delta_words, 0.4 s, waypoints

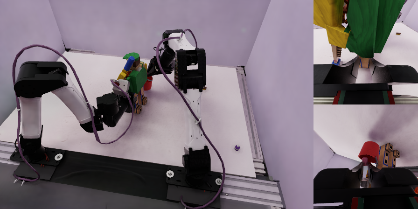R -32 605 819, -41 90 18, 18 28 -94, 16. L -110 625 667, 34 2 94, 94 0 -34, 32. Camera 727, 0 71 70, 100 0 0

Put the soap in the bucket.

R left 8 down 14 away 5 tipleft 1 close 15 L left 8 down 17 near 1 tipnear 1 ccw 1 tipleft 4 close 12
